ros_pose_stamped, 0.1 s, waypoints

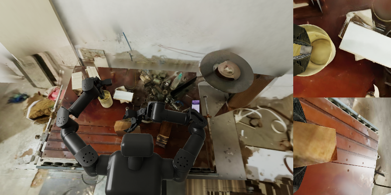R 302 135 159, -17 71 -69, 97 24 0, 79. L 562 338 127, 8 -10 -99, -96 -26 -5, 17. Camera -81 -49 1307, 49 2 -87, 5 -100 1
right_pose: {position: {x: 0.3018, y: 0.1349, z: 0.1588}, orientation: {x: -0.567, y: -0.722, z: -0.244, w: 0.311}}
right_gripper: {position: 0.0789}
left_pose: {position: {x: 0.5618, y: 0.3376, z: 0.1273}, orientation: {x: 0.791, y: -0.608, z: 0.062, w: 0.017}}
left_gripper: {position: 0.0169}

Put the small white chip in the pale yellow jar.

right_pose: {position: {x: 0.3048, y: 0.1497, z: 0.1565}, orientation: {x: -0.574, y: -0.716, z: -0.246, w: 0.311}}
right_gripper: {position: 0.0374}
left_pose: {position: {x: 0.5618, y: 0.3373, z: 0.1129}, orientation: {x: 0.789, y: -0.612, z: 0.048, w: 0.014}}
left_gripper: {position: 0.0000}
